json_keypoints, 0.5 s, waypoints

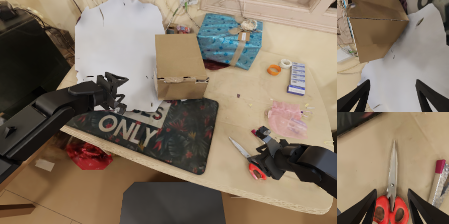R 339 -264 48, 33 25 -91, 63 -77 2, 47. L 570 192 115, 67 -54 -51, -39 33 -86, 69. Base. Camera 218 27 552, 49 0 -87, 0 -100 0
{"right": {"points": [299.0, -294.5, 156.7, 317.6, -238.1, 47.1, 360.3, -290.2, 48.3]}, "left": {"points": [489.8, 257.0, 175.6, 552.6, 206.5, 76.3, 587.1, 177.2, 152.8]}, "base": [0.0, 0.0, 0.000]}

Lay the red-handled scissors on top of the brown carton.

{"right": {"points": [301.2, -288.9, 122.6, 320.1, -231.7, 13.3, 362.1, -285.1, 13.8]}, "left": {"points": [490.0, 257.0, 175.8, 552.7, 206.7, 76.1, 587.5, 176.9, 153.4]}}
